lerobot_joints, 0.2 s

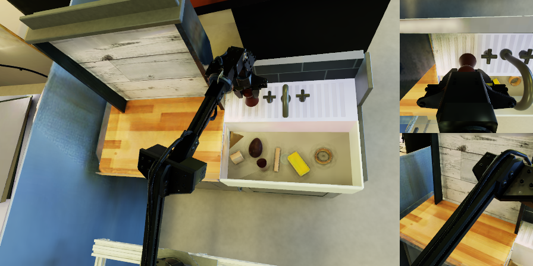R joints -16 56 -45 0 78 -19, 458 -133 175, -1 0 -100, 5 -100 0, 30. Camera 161 -243 792, 27 33 -91, 14 -94 -30
{"j1.pos": -15.8, "j2.pos": 56.4, "j3.pos": -45.3, "j4.pos": 0.0, "j5.pos": 78.3, "j6.pos": -18.8, "grip.pos": 53}

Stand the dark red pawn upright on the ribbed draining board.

{"j1.pos": -15.2, "j2.pos": 56.3, "j3.pos": -42.8, "j4.pos": 0.4, "j5.pos": 74.6, "j6.pos": -19.6, "grip.pos": 0}
